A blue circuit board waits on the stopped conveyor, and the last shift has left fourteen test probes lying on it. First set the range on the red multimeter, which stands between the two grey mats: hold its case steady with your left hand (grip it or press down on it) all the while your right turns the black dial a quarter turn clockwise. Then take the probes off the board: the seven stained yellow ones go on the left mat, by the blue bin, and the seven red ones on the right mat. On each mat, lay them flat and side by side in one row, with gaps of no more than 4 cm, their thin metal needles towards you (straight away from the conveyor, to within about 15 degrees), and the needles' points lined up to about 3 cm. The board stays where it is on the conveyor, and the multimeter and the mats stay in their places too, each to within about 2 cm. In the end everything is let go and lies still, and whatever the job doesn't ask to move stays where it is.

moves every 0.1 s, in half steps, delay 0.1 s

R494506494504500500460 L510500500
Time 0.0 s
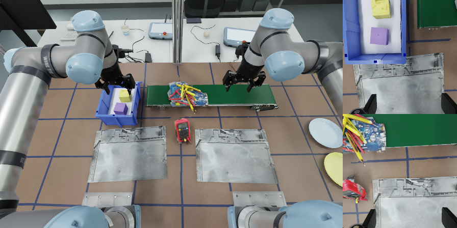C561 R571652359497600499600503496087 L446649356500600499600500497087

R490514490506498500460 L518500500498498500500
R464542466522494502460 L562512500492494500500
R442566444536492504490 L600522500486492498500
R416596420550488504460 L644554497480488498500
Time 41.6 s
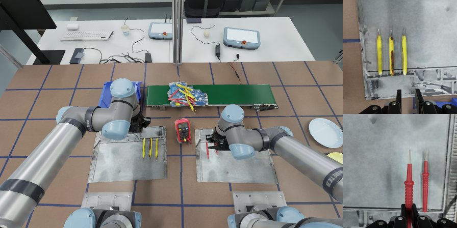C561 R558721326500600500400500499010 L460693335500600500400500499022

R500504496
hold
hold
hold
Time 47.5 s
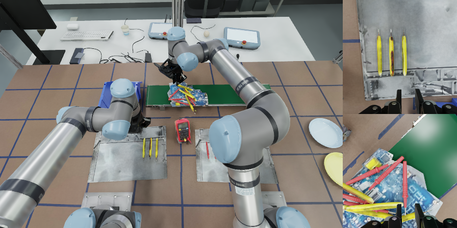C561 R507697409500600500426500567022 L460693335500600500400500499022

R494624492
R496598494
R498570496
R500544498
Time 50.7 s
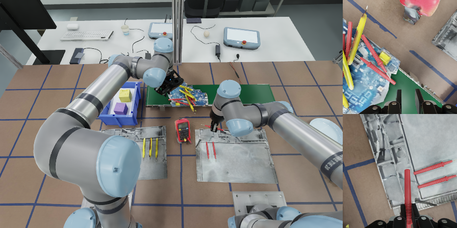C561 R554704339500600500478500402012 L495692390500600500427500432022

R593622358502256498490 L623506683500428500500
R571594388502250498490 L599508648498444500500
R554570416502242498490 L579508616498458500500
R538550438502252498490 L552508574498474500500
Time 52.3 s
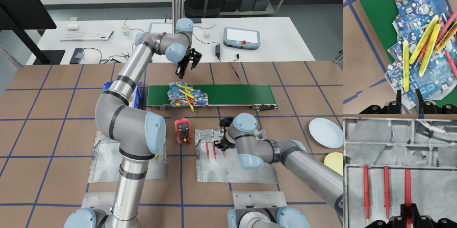C561 R568721319500600501600500501012 L515693420500600500457500410022

hold
hold
hold
hold
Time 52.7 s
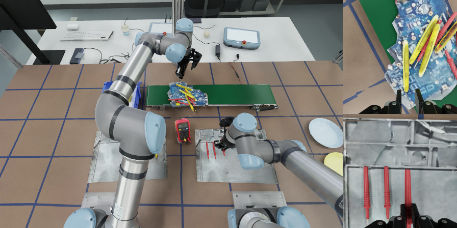C561 R568721319500600501600500501012 L515693420500600500457500410022

hold
hold
R500514500 L496514502
R500530502 L494530504
R500552502500498500490 L492572506
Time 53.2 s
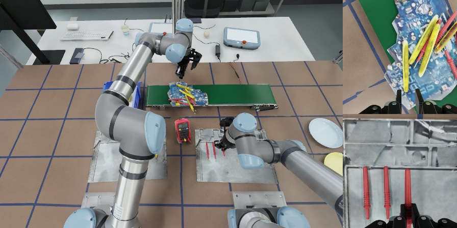C561 R568722319500600501600500500012 L515694420500600500457500410022

R500572502 L488608506
R500566500 L490622506
R500556500 L492626504
R500538498 L494602502
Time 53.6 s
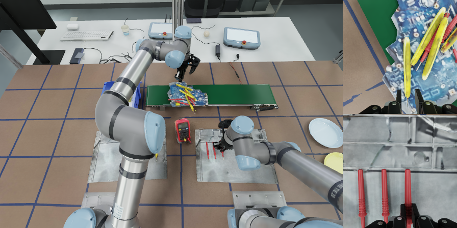C561 R568728319500600501600500500012 L514704421500600501457501410022

R500522498 L496576500
R500512498 L498548500
R500506498 L498530500
R500504498500498500514 L500518500
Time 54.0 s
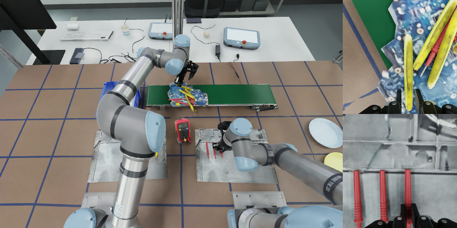C561 R568732319500600501600500501012 L513713421500600501457501410022

R500504498500498500510 L500512500
R500502500500498500510 L500510500498498500478
R500500500500500500510 L500510500498498500478
R500462500500500500508 L500506500498498500478
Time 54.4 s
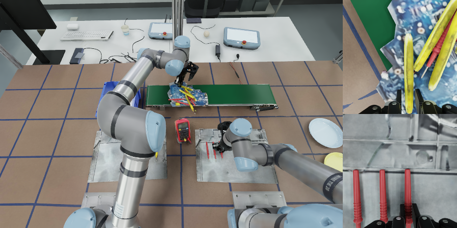C561 R568732319500600501600500501018 L513715421500600500457500410022

R500426500 L500500500
R500368510 L500470500500500500489
R500322518498502500500 L500444500500500500491
R500304526 L498406496500500500491
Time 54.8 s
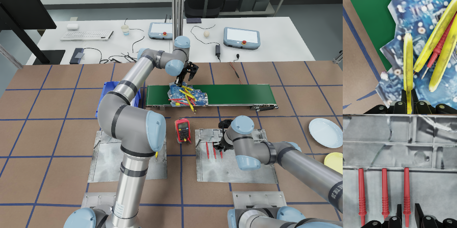C561 R568725320500600501600500501021 L513715421500600499457499409010

R500298532 L496372494502500500491
R500330526 L478368464502484500491
R500364520 L460378434502470500491
R500408512 L431410388502442500491
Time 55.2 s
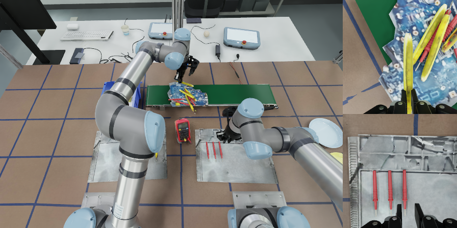C561 R568702323500600500600500501021 L512703420500600499459499409010

R500442506 L409442350502418500491
R490466516500492500500 L393464321502400500491
R480482528500482500500 L383480303502388500491
R448490566500458500500 L377490291502382500491
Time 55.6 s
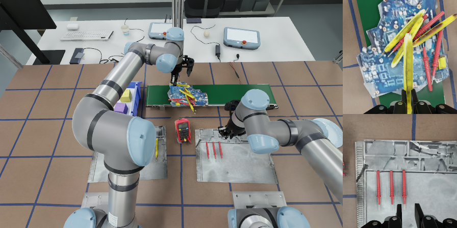C561 R567694325500600500600500502021 L503695404500600500489500401009

R420494600500438500500 L375494287502378500491
R391496637500418500500 L373496285502378500491
R369498663502406500500 L373498283502376500491
R355500679502398500500 L373512283502376498491
